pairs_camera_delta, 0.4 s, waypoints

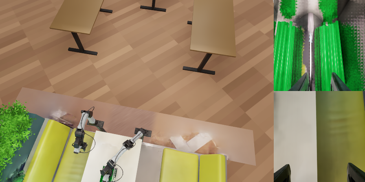R -579 615 1755, -11 85 52, -98 -17 8, 68. L -332 941 1816, -25 88 41, -97 -25 -6, 28. Camera 2421, 0 -41 -91

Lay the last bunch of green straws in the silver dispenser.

R: position x=+0 y=+0 z=+0 grip=-1 | L: position x=+18 y=-93 z=-93 rotation rx=-2.7 ry=-0.7 rz=-0.2 grip=-1
